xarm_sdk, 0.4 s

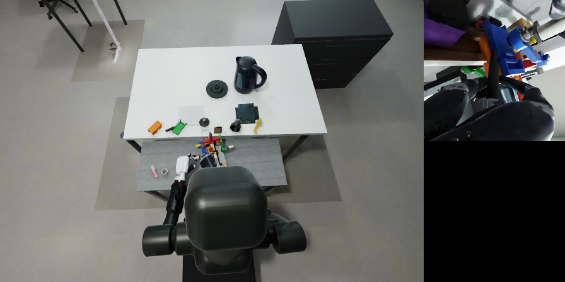R 402 41 37, 81 -28 -52, 47 84 27, 12, tips -1 103 165, -2 140 179, -10 98 117, -31 99 119, -48 100 120. L 410 128 1, 50 -62 -60, 84 17 52, 13, tips -6 114 157, -7 156 166, 8 110 110, 33 113 109, 41 114 111. Camera 40 24 1092, 40 1 -92, -2 -100 -2
right.set_servo_cartesian([402.4, 41.1, 36.6, 153.0, 54.2, 128.6])
right.set_gripper_position(114)
right.move_thumb(-1.5, 102.6, 164.8)
right.move_index(-2.0, 139.6, 179.1)
right.move_middle(-9.6, 97.7, 117.0)
right.move_ring(-30.6, 98.9, 118.9)
right.move_little(-47.8, 100.4, 120.4)
left.set_servo_cartesian([410.3, 128.4, 1.3, 139.2, 37.0, 73.9])
left.set_gripper_position(128)
left.move_thumb(-6.4, 114.4, 156.8)
left.move_index(-6.6, 156.2, 165.7)
left.move_middle(7.8, 109.5, 109.6)
left.move_ring(32.7, 112.7, 109.3)
left.move_little(41.3, 114.3, 110.9)

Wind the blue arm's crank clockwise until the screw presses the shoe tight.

right.set_servo_cartesian([402.4, 41.1, 36.6, 153.1, 54.2, 128.8])
right.set_gripper_position(0)
right.move_thumb(-2.0, 101.8, 165.1)
right.move_index(-2.0, 139.5, 179.1)
left.set_servo_cartesian([409.4, 126.2, -25.4, 139.9, 37.1, 74.3])
left.set_gripper_position(0)
left.move_thumb(-6.5, 114.1, 156.9)
left.move_index(-6.6, 156.3, 165.7)
